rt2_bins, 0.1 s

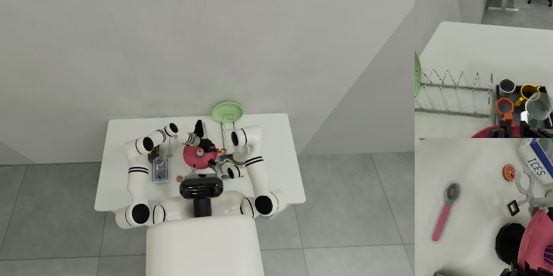R 324 -59 115, 43 32 -84, 67 51 54, 6. L 407 -78 175, 6 -63 -77, -100 -8 -1, 22. Camera -187 -10 1438, 46 -3 -89, -9 -100 -1

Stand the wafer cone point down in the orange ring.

0 128 128 128 128 128 128 255 132 139 129 128 134 144 169
